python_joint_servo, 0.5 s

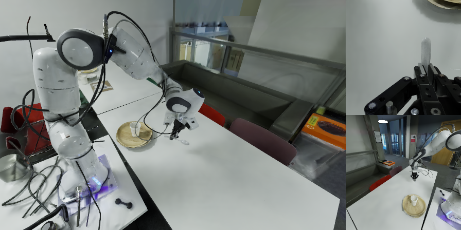R joints 6 14 -22 -127 17 120 13, 448 -88 142, -28 25 -93, 65 76 1, 10. Camera 98 -564 771, 47 63 -61, 81 -59 2
arm.servo_j([0.113, 0.243, -0.389, -2.219, 0.297, 2.094, 0.229])
arm.gripper.move(0.010)

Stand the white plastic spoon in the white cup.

arm.servo_j([0.119, 0.178, -0.358, -2.203, 0.356, 1.840, 0.286])
arm.gripper.move(0.000)
